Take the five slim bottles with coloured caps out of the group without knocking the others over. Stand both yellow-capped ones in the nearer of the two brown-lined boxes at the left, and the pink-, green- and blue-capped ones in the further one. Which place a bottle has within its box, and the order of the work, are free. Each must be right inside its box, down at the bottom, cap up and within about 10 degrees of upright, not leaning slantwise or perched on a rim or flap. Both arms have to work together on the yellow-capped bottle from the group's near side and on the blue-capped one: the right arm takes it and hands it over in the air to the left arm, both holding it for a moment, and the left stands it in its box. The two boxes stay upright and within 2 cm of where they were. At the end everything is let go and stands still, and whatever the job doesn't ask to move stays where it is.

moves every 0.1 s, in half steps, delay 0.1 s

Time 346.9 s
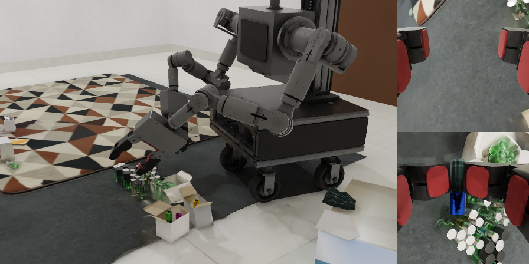C520 R472697725505584446450455426002e514632824 L425679656437567539576563515106e561618597

R502494474493468517498
R502494474493468517498
R501496477491470518498
R501496477491470518498
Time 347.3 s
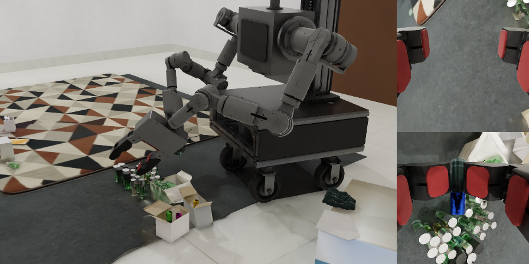C520 R472696719507581442475446420002e511631825 L425679656437567539576563515106e561618597

R503496476491470518498
R503496476491470518498
R502494479492474515498 L511494501506492492500
R500494481493478513498 L521488502510486484500
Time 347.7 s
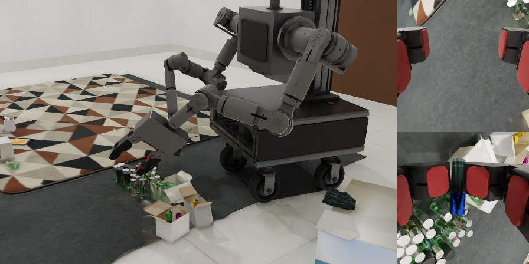C520 R473695715510579439499439421002e509630826 L426679656437567539577562517106e561617597

R501496483493480513498 L521486502510486484500
R501496483491480513498 L520484502510486484500
R501496483491480513498 L523486501511484482500
R502498485493482513498 L521486502510486484500
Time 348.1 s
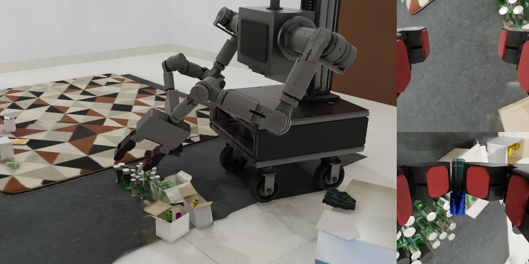C520 R473694711512576437517436426002e508629826 L431677656442572538581550530106e559617599

R502498485493482513498 L521488502510484484500
R501496483491480513498 L523486501512482484500
R499496484493482513498 L520488502510486486500
R501496483493482513498 L520488502508484485500
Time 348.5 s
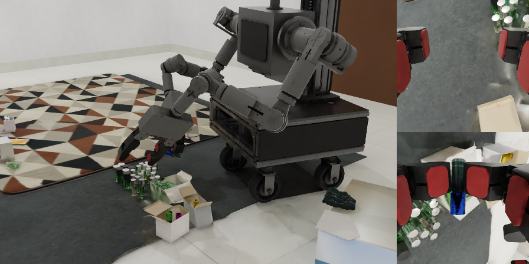C520 R473694708514574434533434432002e507628826 L435674657446575537582538543106e557616601

R502496480492478515498 L524486503509482482500
R501496483491482513498 L520488504508484485500
R502496485491482513498 L520490504508484485500
R501496483492480515498 L525490505509482482500
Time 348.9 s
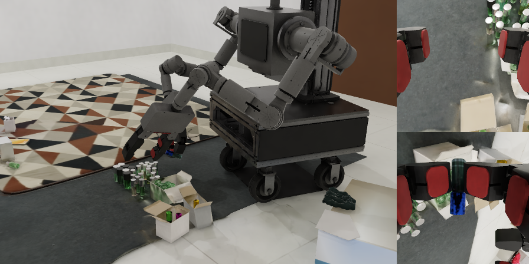C520 R474693705515572433548435442002e505628825 L440672657450579535580526555106e554614603

R502496485493484513498 L520490504509484487500
R501496483492482515498 L520490504509484487500
R502496480491478518498 L525490505509480482500
R499496484491484513498 L520492504506484486500
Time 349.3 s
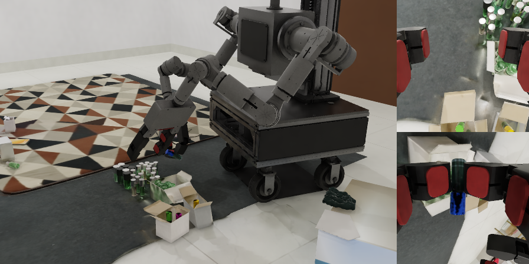C520 R474693702517570431563438453002e504627825 L444669658454582534574513566106e552613606

R502496485491484513498 L519490507506484486500e485482500
R502496480491480518498 L523492507507480483500e483480499
R501496483491484513498 L518492505507484487500
R502496485491484513498 L520494502506482486500
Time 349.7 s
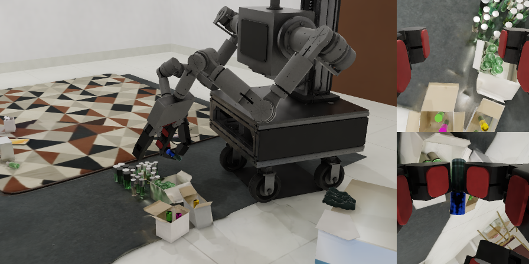C520 R474692698518568429575443465002e503627823 L448667660459585533565502576106e549609607

R500496481491480518498 L523492507507478483500
R501496483491486513498 L517492507504484486500
R501496483491486513498 L519494507504484486500e486480494
R503496482491480518498 L524492509505478484500e485478492
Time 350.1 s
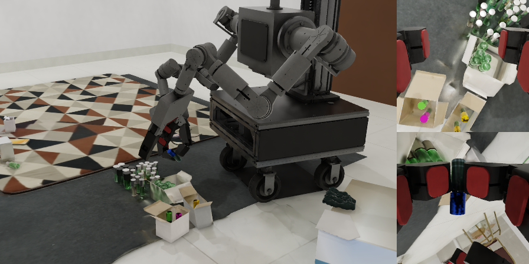C520 R474691695520565427584450478002e502626822 L452666661464588532554492584106e546607610

R502498487492484515498 L519494509505484488500
R501496483490486516498 L517496507505484488500
R502496480489482518498 L524496509505478484500
R502496485491486513498e491494497 L519496509504482486500e487480498
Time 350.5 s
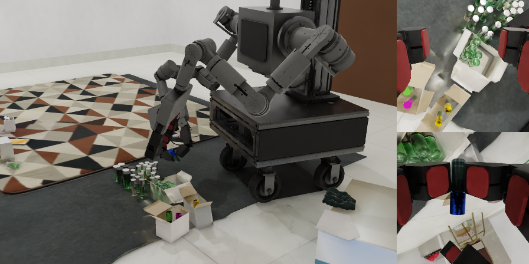C520 R475690691521563425591460492002e501626821 L457665663469590530541484590106e543604610

R502496485491486513498 L518496509504482486500e487476491
R502494479489482518498 L521496508504476484500
R500496485492486515498 L517496507503482489500
R502496485492486515498 L516496510503484489500
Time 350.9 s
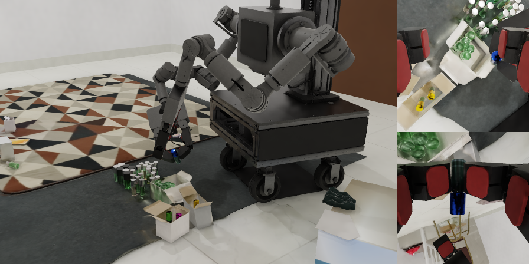C520 R475690688523561424595470505002e500625820 L461664665474592529525478594106e541600611

R501496483489484518498 L520498511502480485500e486474496
R501496483490486516498 L518498509502482487500e488472487
R502496485491488513498 L516496512503484489500
R502496485491488513498 L515498508501484489500
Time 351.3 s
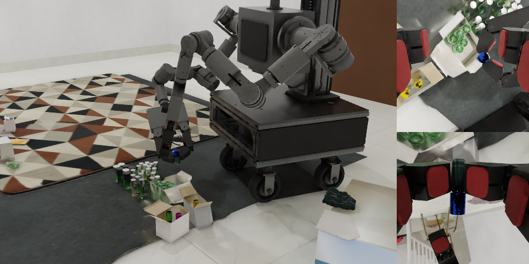C520 R476690685524558422597482516002e500625818 L464664667479594527510474596106e538596612

R500498487491488513498 L515498508501484489500
R501498489493490511498 L513498507501486491500e493482490
R501498489495492510498 L510500505501488491500e493478483
R501496489495492510498 L510500505500490494500
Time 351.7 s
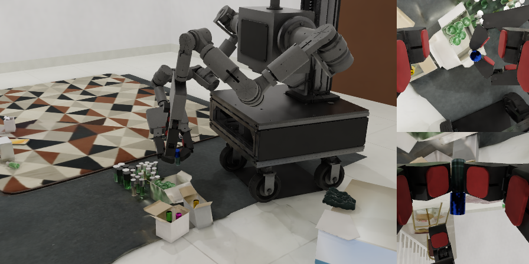C520 R476689683525556421597491525002e499624816 L468663669483595526498473596106e537594613

R501496491494492508498 L510500505500490494500
R500498492494494508498 L508500506500490494500
R500498492496494508498 L508500506500490494500e494482487
R500498494495494506498 L508500506501492496500e494478481
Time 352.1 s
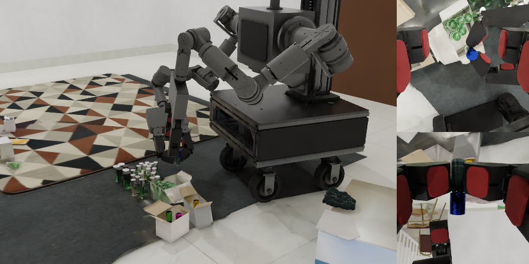C520 R476689681526555420595498530002e499624815 L469663670486596525490473596106e536592613

R501500496497496505498 L506500505
L503500503501496496500
L505500503501494496500
L505500503499494496500
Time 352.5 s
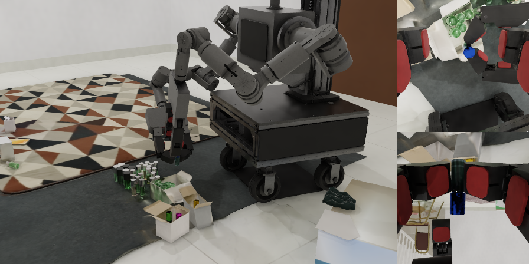C520 R476688680526554420595501532002e499624814 L470664670488596525485473595106e535589611

L505500503499494498500e496484487
L505500503501496497500e497482482
L504500501501496497500
L503500503499496496500
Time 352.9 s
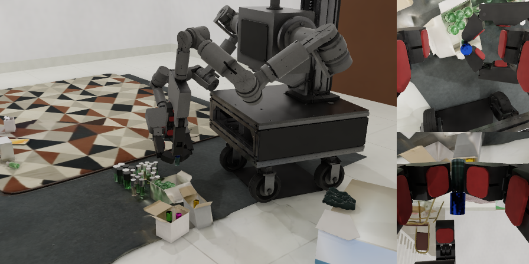C520 R476688680526554420595501532002e499624814 L472663671489596525481473594106e534587610

L503500503499496496500
L503500503501496497500
L505500503501494497500
L505500503499494498500
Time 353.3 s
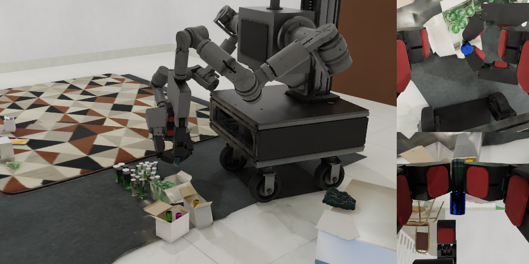C520 R476688680526554420595501532002e499624814 L472663671490596524477474594106e534586611

L505500503499496498500e497488497
L503500503501496496500e496488495
hold
hold
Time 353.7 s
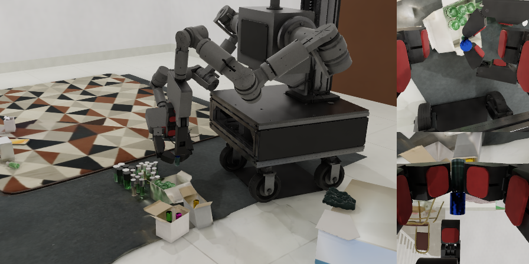C520 R476688680526554420595501532002e499624814 L473664672492597524473475593106e533584611

hold
hold
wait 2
L507508508500500500480
L511516515500500500480
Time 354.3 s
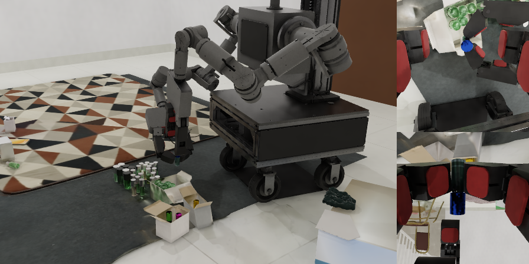C520 R476688680526554420595501532002e499624814 L473664672491597524473475593087e534585611

L512518519502500499516
L512518519
L512516517500500500505
L505520511500500500488
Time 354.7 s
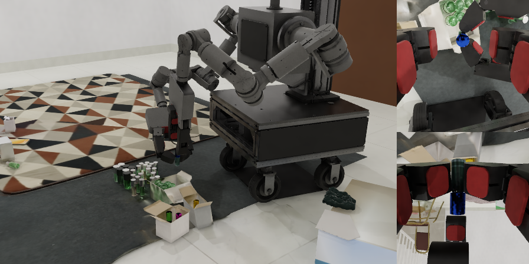C520 R476688680526554420595501532002e499624814 L476667676492597525473474593089e534588611

L499524509500500500484
L498524507500500500520
L497520505
L497518505500500500496
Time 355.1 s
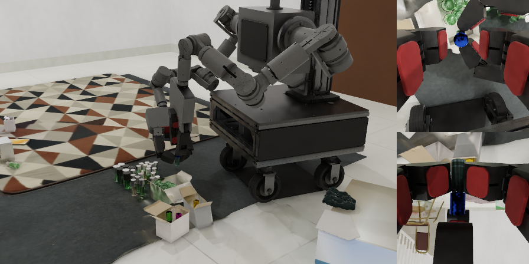C520 R476688680526554420595501532002e499624814 L476672678492597525473474593066e535590612

L499516504500502500485
L499516504
L497514505500500500512
L499508504
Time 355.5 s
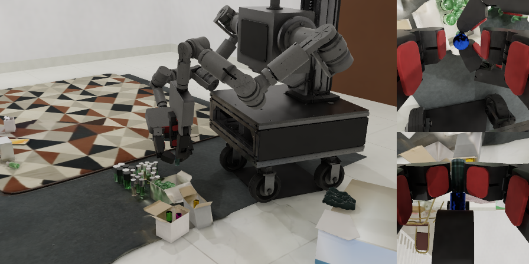C520 R476688680526554420595501532002e499624814 L475675678492597525473474593053e535591613

L499508503
L499510503500500500488
L499510503500500500492
L501508502500500500524
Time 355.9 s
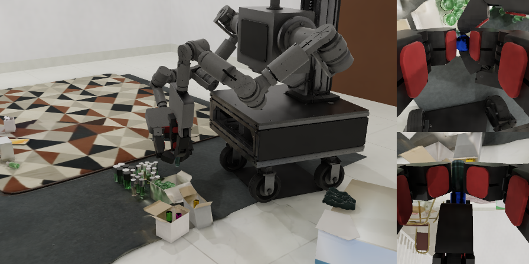C520 R475689680526554420595501532002e499624814 L475677679492597525473474593040e536592614

L499508503500500500460
L499508503500500500461
L501508502500500500486
L499506503
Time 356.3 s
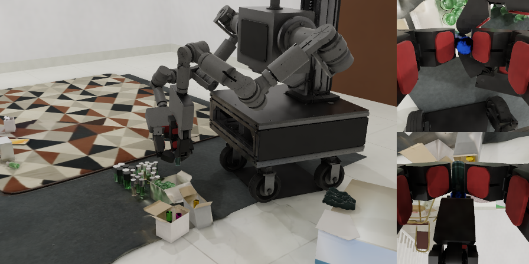C520 R476687679526554420595502532002e499624814 L475679679492597525473474593003e536593614

L499504503
L499504503
L499504503
L499504503
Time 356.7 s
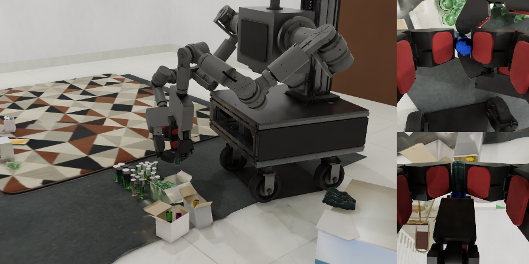C520 R475688679526554420595502532002e499624814 L475680680492597525473474593003e536593614

hold
L499502503
L498504501
L501506502
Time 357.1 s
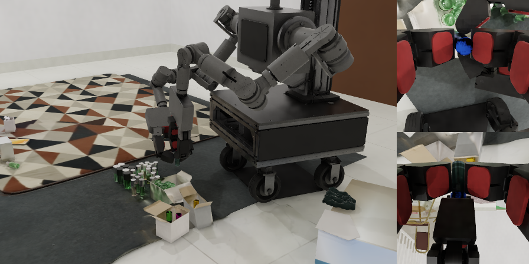C520 R475688680526554420595502532002e499624814 L475680680492597525473474593003e536593615

L501506502
L500504500
L498504501
hold
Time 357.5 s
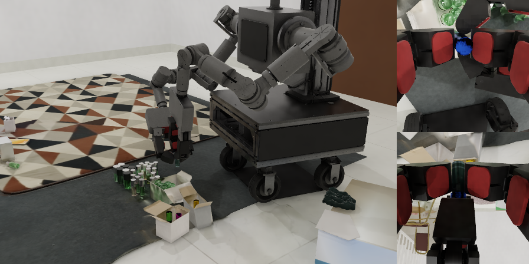C520 R475689680526555420595502532002e498624814 L475681680492596525473474593003e536594615

hold
L500502500
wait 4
R494492508500500500538
R488486516500500500538 L499498498
R490486514500500500530
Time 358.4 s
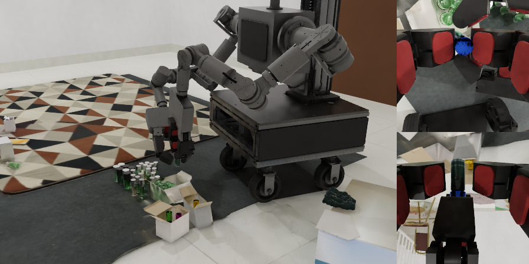C520 R475688681526554420595501532031e498624815 L475681681492596525473474593003e536594615

R490494514500500500535 L500498500
R492498515500498500540 L500496500
R489500518500500500538 L501494496
R492504521500500500540 L501490497
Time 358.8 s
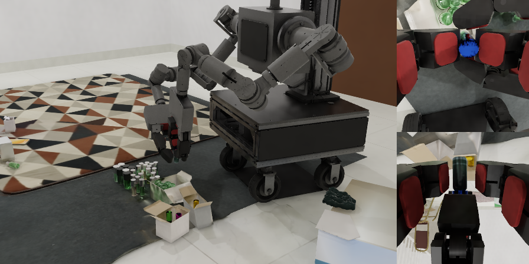C520 R474685683527554420595501532066e497623816 L475681682492596525474473593002e536594615

R491506524500500500523 L502484493
R490504528501500502522 L500478494
R490502528503500501513 L500476494
R494504521 L501484496
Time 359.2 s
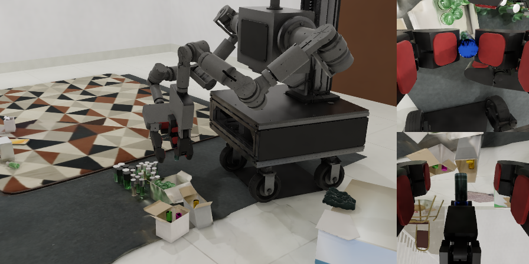C520 R472686688527554420595501532106e497623819 L475678680492596525474474593002e536593614

R494500521 L505490488
R491498524 L508490479
R488498529 L509488474
R490496528 L509488474
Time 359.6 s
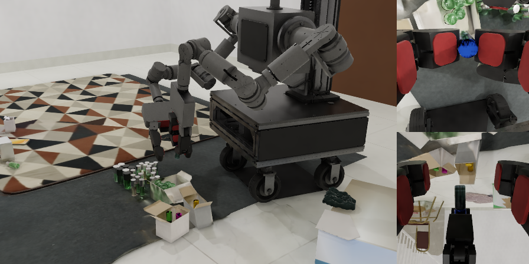C520 R471686693527554420595501532106e497622822 L476675677492596525474474593002e536592612

R490496528 L509488474
R493500519 L505492484
R495500518503500501500 L501502483500498500499
R495500525507500502500 L497508476500496500499
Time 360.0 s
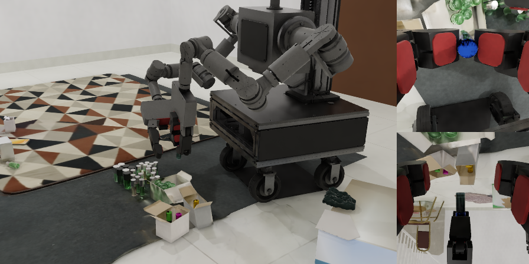C520 R469685697527554420595501532106e496622825 L478673673492597525474474593002e537592608

R494500529509500503500 L496510472499494498499
R492502530508500504500 L497510471499494498499
R492500530508500504500 L496508474500494500499
R492500530509500503500 L496510474
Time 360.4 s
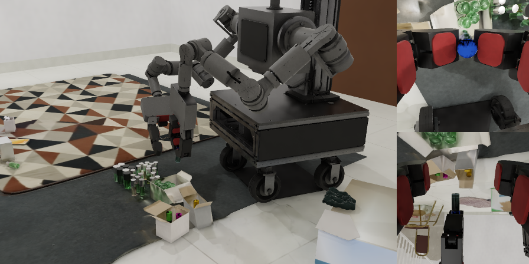C520 R468684702525558423595502533106e496621828 L477675667492597524470474592002e538593605

R494500529509500503500 L496510474500496500499
R495502518505500503500 L499506482
R493502519505500503500 L499506482500496500499
R493500525508500504500 L497508476500494500499
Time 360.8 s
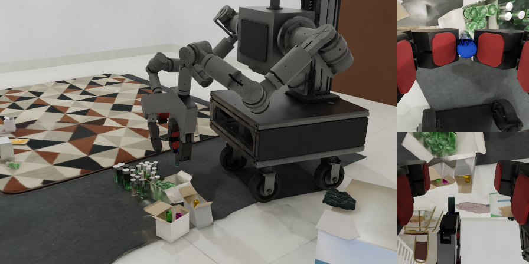C520 R468684707525563426594502533106e495620830 L476676662491597524467474591002e540594603

R492500530509498503500 L496510474499494498499e509512495
R494500529509498503500 L496510474499494498499e507510496
R492500530509500503500 L497510471
R492500530509500503500 L497510471500494500499
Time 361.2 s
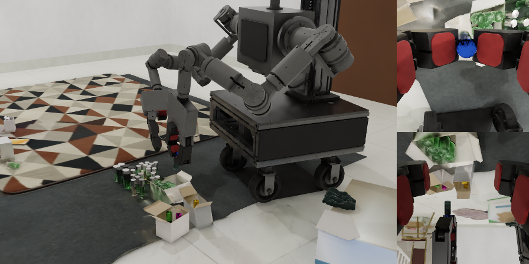C520 R467683712524567430594502534106e493618832 L475678657490597523463475589002e541596601

R492500530509500503500 L496510472500494500499
R495500518505500503500 L499506482
R493500519505500503500 L497504482500496500499
R493500525508500504500 L497508478
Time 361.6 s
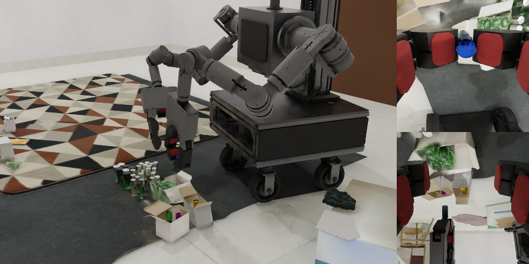C520 R466683717523571434594502534106e492617834 L475680652490597523460475588002e543597599

R492500530509500503500 L496510474500494500499
R494500529509500503500 L496510472500494500499
R492500530509500503500 L496510472500494500499
R492500530509500503500 L496510474
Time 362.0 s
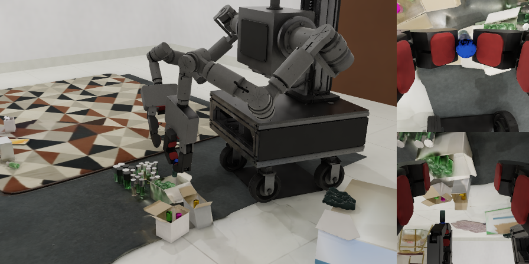C520 R465683722522575438594502535106e491615836 L474682647489597523457475587002e544597596

R492500530508500504500 L498510473500494500499
R495500518 L499506482
R495500518507500502500 L499506482
R493500525509500501500 L495508478500496500499
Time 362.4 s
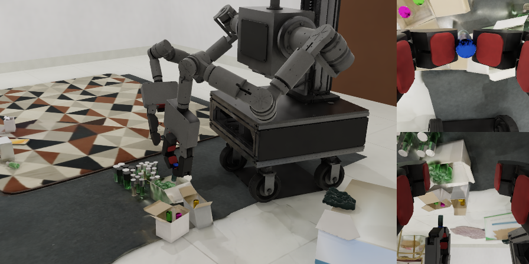C520 R465682727520579442594502535106e490614837 L474684642488597522454475585002e546598594

R492498530509498503500 L496510474499494498499
R492498530508498504500 L497510471499494498499
R492498528508500504500 L496508474500494500499
R492500528509500503500 L496508474
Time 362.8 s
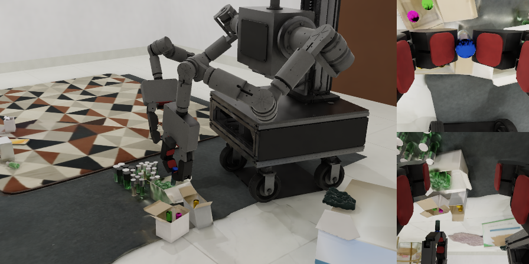C520 R464682732519582446593502536106e488612838 L473686637488597521451475584002e547598592

R492500530509500503500 L497510471500494500499
R495500518 L499506482
R495500518505500503500 L499506484
R493498525508500504500 L497508478500496500499
